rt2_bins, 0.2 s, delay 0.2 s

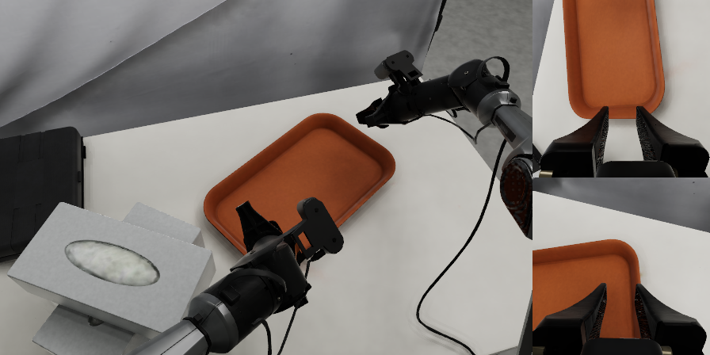R 555 -351 110, 56 43 -71, 41 -89 -21, 29. L 323 -80 127, 58 -19 -79, -80 -30 -52, 29. Camera 29 18 733, 56 -17 -81, -28 -96 0

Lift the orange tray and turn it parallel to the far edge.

0 129 128 124 130 129 128 184 126 125 123 131 128 126 182
